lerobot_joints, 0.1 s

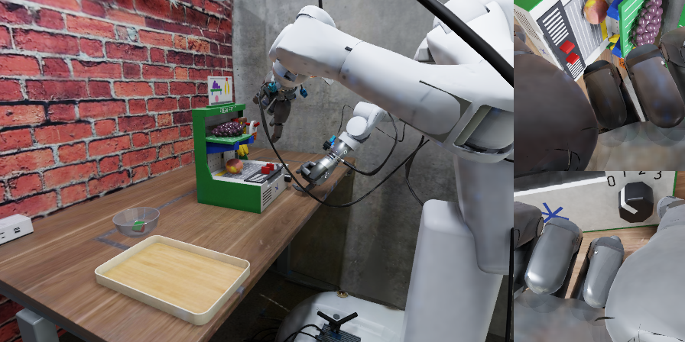R joints -35 -57 -64 -143 -154 64 9, 434 -99 58, 95 -15 -27, 6 -78 63, 46, tips -23 -128 249, -22 -186 251, -3 -137 150, 18 -140 143, 34 -152 127. L joints 85 59 -45 -127 52 -59 7, 391 234 291, 51 -9 -85, 48 -79 37, 71, tips -54 126 240, -56 210 239, -19 146 142, 0 150 131, 19 159 122. Camera 42 970 418, 45 -85 -28, -88 -47 0
{"right_j1.pos": -34.9, "right_j2.pos": -57.0, "right_j3.pos": -63.6, "right_j4.pos": -143.1, "right_j5.pos": -153.9, "right_j6.pos": 63.9, "right_j7.pos": 9.3, "right_grip.pos": 49, "right_thumb_x.pos": -23.2, "right_thumb_y.pos": -128.3, "right_thumb_z.pos": 249.3, "right_index_x.pos": -21.6, "right_index_y.pos": -186.3, "right_index_z.pos": 250.7, "right_middle_x.pos": -3.4, "right_middle_y.pos": -137.3, "right_middle_z.pos": 150.1, "right_ring_x.pos": 18.3, "right_ring_y.pos": -139.8, "right_ring_z.pos": 142.8, "right_little_x.pos": 34.0, "right_little_y.pos": -151.7, "right_little_z.pos": 126.8, "left_j1.pos": 84.5, "left_j2.pos": 58.6, "left_j3.pos": -44.5, "left_j4.pos": -127.3, "left_j5.pos": 51.7, "left_j6.pos": -58.6, "left_j7.pos": 6.6, "left_grip.pos": 76, "left_thumb_x.pos": -54.0, "left_thumb_y.pos": 126.1, "left_thumb_z.pos": 240.1, "left_index_x.pos": -55.7, "left_index_y.pos": 210.1, "left_index_z.pos": 239.1, "left_middle_x.pos": -19.1, "left_middle_y.pos": 145.7, "left_middle_z.pos": 141.9, "left_ring_x.pos": -0.2, "left_ring_y.pos": 150.5, "left_ring_z.pos": 131.5, "left_little_x.pos": 18.9, "left_little_y.pos": 159.0, "left_little_z.pos": 122.3}

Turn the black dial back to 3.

{"right_j1.pos": -33.1, "right_j2.pos": -56.0, "right_j3.pos": -64.7, "right_j4.pos": -141.9, "right_j5.pos": -154.6, "right_j6.pos": 64.8, "right_j7.pos": 8.0, "right_grip.pos": 49, "right_thumb_x.pos": -23.2, "right_thumb_y.pos": -128.2, "right_thumb_z.pos": 249.3, "right_index_x.pos": -21.6, "right_index_y.pos": -186.4, "right_index_z.pos": 250.7, "right_middle_x.pos": -3.4, "right_middle_y.pos": -137.3, "right_middle_z.pos": 150.1, "right_ring_x.pos": 18.3, "right_ring_y.pos": -139.9, "right_ring_z.pos": 142.7, "right_little_x.pos": 34.0, "right_little_y.pos": -151.7, "right_little_z.pos": 126.8, "left_j1.pos": 84.6, "left_j2.pos": 58.7, "left_j3.pos": -44.5, "left_j4.pos": -127.3, "left_j5.pos": 51.6, "left_j6.pos": -58.5, "left_j7.pos": 6.5, "left_grip.pos": 74, "left_thumb_x.pos": -54.0, "left_thumb_y.pos": 126.1, "left_thumb_z.pos": 240.1, "left_index_x.pos": -55.7, "left_index_y.pos": 210.1, "left_index_z.pos": 239.1, "left_middle_x.pos": -19.1, "left_middle_y.pos": 145.7, "left_middle_z.pos": 141.9, "left_ring_x.pos": -0.1, "left_ring_y.pos": 150.4, "left_ring_z.pos": 131.5, "left_little_x.pos": 18.9, "left_little_y.pos": 159.1, "left_little_z.pos": 122.3}
